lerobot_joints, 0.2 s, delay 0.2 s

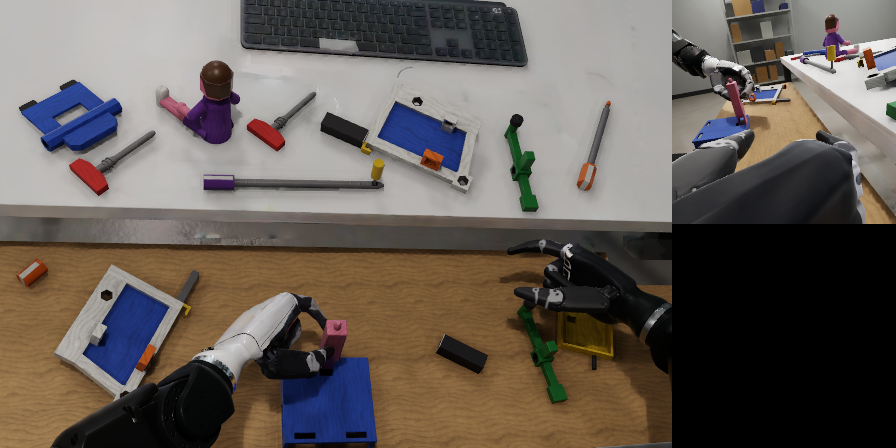R joints -23 -16 -11 38 -1 -2 43, 472 -142 -10, 6 100 -2, 99 -6 -15, 56, tips -22 81 169, -24 151 176, -27 102 120, -46 104 116, -64 103 111. L joints -25 37 -61 1 -12 9 17, 377 83 -30, 6 -87 -49, 100 6 2, 16, tips -5 95 163, -4 134 173, 7 99 122, 26 105 118, 44 109 116. Camera 8 192 713, 57 -13 -81, -2 -99 14
{"right_j1.pos": -23.0, "right_j2.pos": -15.6, "right_j3.pos": -11.1, "right_j4.pos": 38.5, "right_j5.pos": -1.0, "right_j6.pos": -2.1, "right_j7.pos": 43.4, "right_grip.pos": 58, "right_thumb_x.pos": -22.2, "right_thumb_y.pos": 80.8, "right_thumb_z.pos": 169.2, "right_index_x.pos": -23.7, "right_index_y.pos": 150.9, "right_index_z.pos": 176.1, "right_middle_x.pos": -27.0, "right_middle_y.pos": 101.9, "right_middle_z.pos": 120.4, "right_ring_x.pos": -45.6, "right_ring_y.pos": 104.1, "right_ring_z.pos": 115.9, "right_little_x.pos": -63.9, "right_little_y.pos": 102.5, "right_little_z.pos": 111.1, "left_j1.pos": -24.9, "left_j2.pos": 36.7, "left_j3.pos": -61.1, "left_j4.pos": 1.1, "left_j5.pos": -12.3, "left_j6.pos": 9.2, "left_j7.pos": 16.9, "left_grip.pos": 18, "left_thumb_x.pos": -5.4, "left_thumb_y.pos": 94.5, "left_thumb_z.pos": 163.2, "left_index_x.pos": -4.4, "left_index_y.pos": 134.3, "left_index_z.pos": 173.4, "left_middle_x.pos": 6.6, "left_middle_y.pos": 99.2, "left_middle_z.pos": 121.5, "left_ring_x.pos": 25.7, "left_ring_y.pos": 105.5, "left_ring_z.pos": 118.1, "left_little_x.pos": 44.3, "left_little_y.pos": 108.6, "left_little_z.pos": 115.7}

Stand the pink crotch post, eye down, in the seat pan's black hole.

{"right_j1.pos": -23.0, "right_j2.pos": -15.6, "right_j3.pos": -11.1, "right_j4.pos": 38.5, "right_j5.pos": -1.0, "right_j6.pos": -2.1, "right_j7.pos": 43.4, "right_grip.pos": 63, "right_thumb_x.pos": -22.2, "right_thumb_y.pos": 80.9, "right_thumb_z.pos": 169.2, "right_index_x.pos": -23.7, "right_index_y.pos": 150.6, "right_index_z.pos": 176.1, "right_middle_x.pos": -27.0, "right_middle_y.pos": 101.9, "right_middle_z.pos": 120.4, "right_ring_x.pos": -45.6, "right_ring_y.pos": 104.1, "right_ring_z.pos": 115.9, "right_little_x.pos": -63.9, "right_little_y.pos": 102.5, "right_little_z.pos": 111.1, "left_j1.pos": -25.1, "left_j2.pos": 35.7, "left_j3.pos": -63.8, "left_j4.pos": 5.0, "left_j5.pos": -12.5, "left_j6.pos": 7.1, "left_j7.pos": 18.6, "left_grip.pos": 0, "left_thumb_x.pos": -5.4, "left_thumb_y.pos": 94.4, "left_thumb_z.pos": 163.3, "left_index_x.pos": -4.4, "left_index_y.pos": 134.2, "left_index_z.pos": 173.3, "left_middle_x.pos": 6.6, "left_middle_y.pos": 99.2, "left_middle_z.pos": 121.5, "left_ring_x.pos": 25.7, "left_ring_y.pos": 105.5, "left_ring_z.pos": 118.1, "left_little_x.pos": 44.3, "left_little_y.pos": 108.6, "left_little_z.pos": 115.7}
